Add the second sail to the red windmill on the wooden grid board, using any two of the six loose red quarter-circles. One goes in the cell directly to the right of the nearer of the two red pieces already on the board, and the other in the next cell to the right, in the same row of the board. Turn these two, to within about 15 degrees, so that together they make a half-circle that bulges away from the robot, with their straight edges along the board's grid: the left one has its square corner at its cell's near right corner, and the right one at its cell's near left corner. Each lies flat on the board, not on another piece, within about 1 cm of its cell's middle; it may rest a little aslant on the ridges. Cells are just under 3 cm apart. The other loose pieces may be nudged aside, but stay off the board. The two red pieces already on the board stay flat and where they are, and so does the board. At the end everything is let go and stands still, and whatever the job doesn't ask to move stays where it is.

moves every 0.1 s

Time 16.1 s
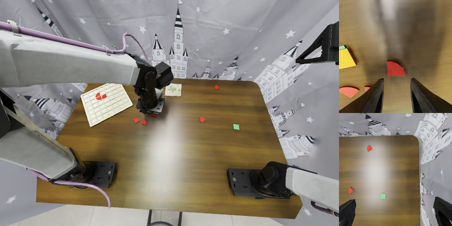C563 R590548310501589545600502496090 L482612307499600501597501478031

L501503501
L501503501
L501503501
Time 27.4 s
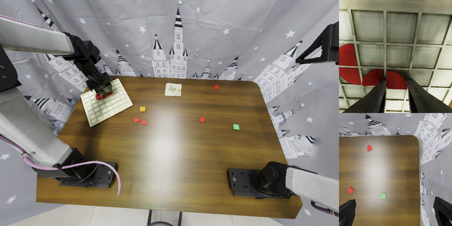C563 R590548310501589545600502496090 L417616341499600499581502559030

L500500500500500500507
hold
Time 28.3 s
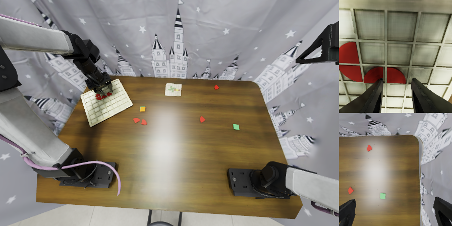C563 R590548310501589545600502496090 L417614341499600497581503558033

L501445494
L501436490
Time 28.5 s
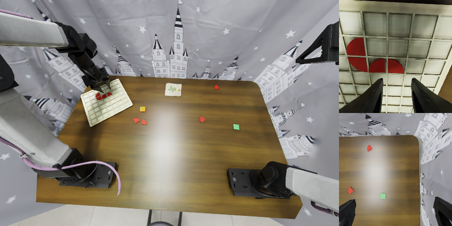C563 R590548310501589545600502496090 L417607342499600498581502559033

L501450489
L501470489
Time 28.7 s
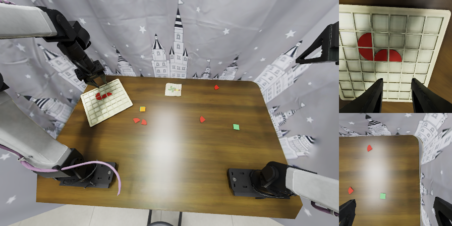C563 R590548310501589545600502496090 L417599341499600500581501559033

L501488490
L501495493
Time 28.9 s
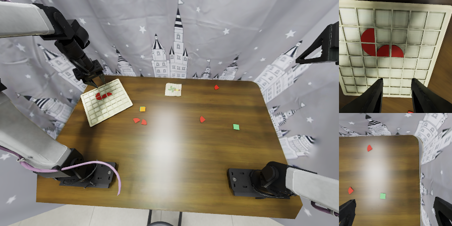C563 R590548310501589545600502496090 L417598340499600498581502559033

L500495496
L500495498
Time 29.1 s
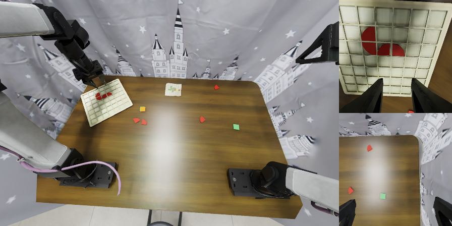C563 R590548310501589545600502496090 L417598339499600497581503559033

L500495499
L500495499
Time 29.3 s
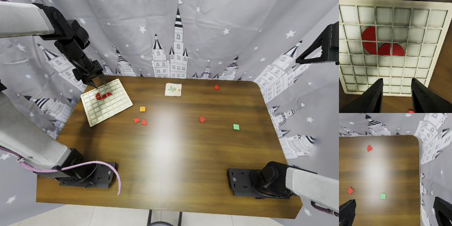C563 R590548310501589545600502496090 L417598339499600497581502559033

L500495499
L500497499
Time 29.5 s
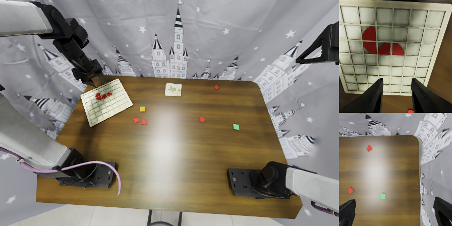C563 R590548310501589545600502496090 L417597339499600499581502559033

hold
L500502499
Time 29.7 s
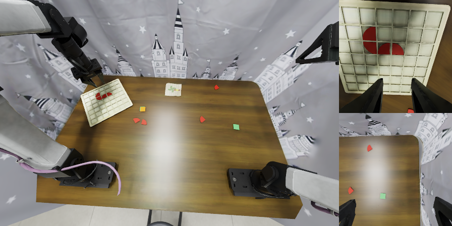C563 R590548310501589545600502496090 L417596339499600499581502559033

L500503499
L500502499
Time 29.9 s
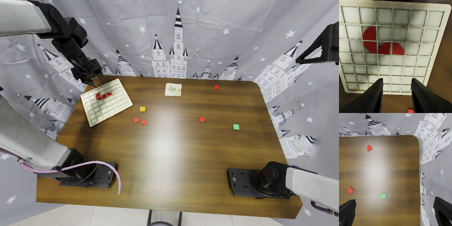C563 R590548310501589545600502496090 L417596339499600499581502559033

hold
hold
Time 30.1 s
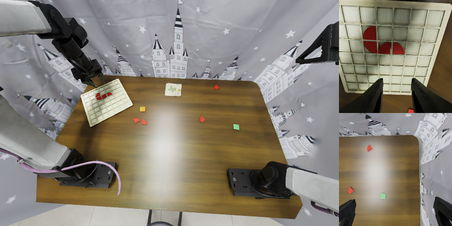C563 R590548310501589545600502496090 L417596339499600499581502559033

hold
hold
